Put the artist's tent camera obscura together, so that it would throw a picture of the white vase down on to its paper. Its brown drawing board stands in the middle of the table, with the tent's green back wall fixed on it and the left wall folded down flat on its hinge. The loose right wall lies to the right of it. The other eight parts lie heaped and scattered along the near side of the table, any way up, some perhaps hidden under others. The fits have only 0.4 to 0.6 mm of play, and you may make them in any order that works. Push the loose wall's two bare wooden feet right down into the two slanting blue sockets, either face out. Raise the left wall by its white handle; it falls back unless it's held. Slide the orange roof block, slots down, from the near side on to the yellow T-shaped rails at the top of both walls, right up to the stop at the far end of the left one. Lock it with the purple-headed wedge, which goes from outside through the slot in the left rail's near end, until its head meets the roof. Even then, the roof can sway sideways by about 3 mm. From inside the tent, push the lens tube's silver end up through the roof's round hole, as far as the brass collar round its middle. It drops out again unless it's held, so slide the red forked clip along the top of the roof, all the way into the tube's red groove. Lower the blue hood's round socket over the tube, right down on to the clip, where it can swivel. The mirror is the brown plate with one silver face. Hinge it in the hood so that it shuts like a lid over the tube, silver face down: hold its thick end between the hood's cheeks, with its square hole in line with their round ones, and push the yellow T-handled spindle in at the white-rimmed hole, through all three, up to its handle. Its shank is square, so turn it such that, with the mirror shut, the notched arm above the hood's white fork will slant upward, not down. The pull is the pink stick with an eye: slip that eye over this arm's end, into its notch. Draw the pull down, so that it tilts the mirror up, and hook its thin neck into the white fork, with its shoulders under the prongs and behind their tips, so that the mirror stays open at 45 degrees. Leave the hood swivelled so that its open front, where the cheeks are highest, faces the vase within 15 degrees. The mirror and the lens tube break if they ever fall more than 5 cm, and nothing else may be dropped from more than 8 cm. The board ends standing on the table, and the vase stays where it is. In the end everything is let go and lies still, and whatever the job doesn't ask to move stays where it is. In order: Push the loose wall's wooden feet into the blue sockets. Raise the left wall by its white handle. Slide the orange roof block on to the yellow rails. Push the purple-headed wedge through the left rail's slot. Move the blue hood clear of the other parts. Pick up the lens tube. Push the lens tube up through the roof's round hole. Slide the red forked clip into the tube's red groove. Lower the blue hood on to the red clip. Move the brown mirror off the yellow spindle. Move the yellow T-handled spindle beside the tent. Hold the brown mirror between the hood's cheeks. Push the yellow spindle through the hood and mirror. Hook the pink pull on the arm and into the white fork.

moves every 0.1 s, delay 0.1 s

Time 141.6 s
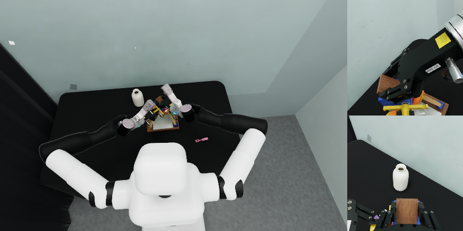C560 R477744422440546565572496569040e590696349 L475753409555548569567523430015e375698322

L503499503
L503500503
L500500500
R498500498 L500500500
R498500499
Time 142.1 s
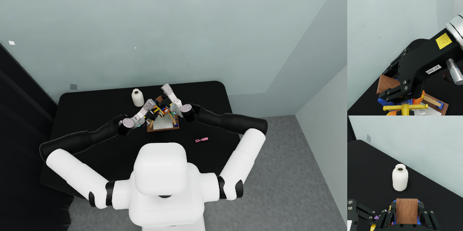C560 R477744422440546566572496569040e590696349 L476753409555549568567523430015e376698323

R500500500
hold
hold
R501500500499500500514
R501500500500500500509
R505496495500500500508
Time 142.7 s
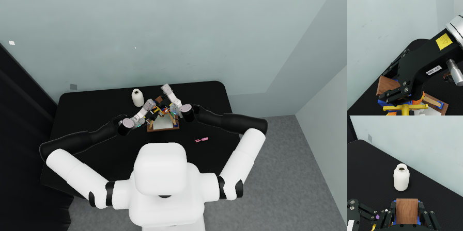C560 R477744421439546565572497570044e591696349 L476753409555548568567523430015e376698323

R511493492
R517489486
R520487484
R520487484500500497500 L500499500494500495490
R518488485499498495500 L500499500488500489490
